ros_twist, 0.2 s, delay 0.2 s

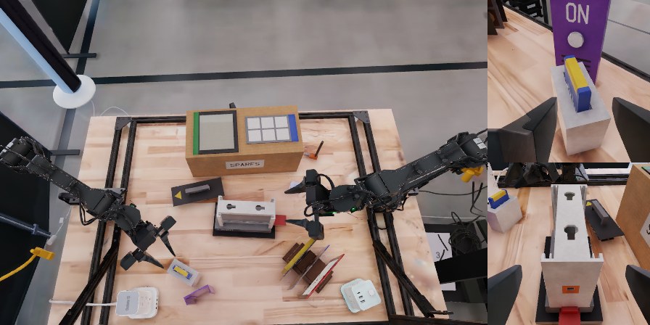R -51 -124 196, 7 88 -47, 100 -8 0, 79. L -173 237 106, -63 -64 -44, -71 70 1, 41. Camera -291 9 1034, 41 -1 -91, -3 -100 -1

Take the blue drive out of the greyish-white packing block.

right_twist: {linear: {x: -0.001, y: -0.018, z: -0.004}, angular: {x: 0.10, y: 0.00, z: -0.01}}
right_gripper: {position: 0.080}
left_twist: {linear: {x: 0.000, y: -0.001, z: 0.002}, angular: {x: 0.00, y: 0.00, z: 0.00}}
left_gripper: {position: 0.040}
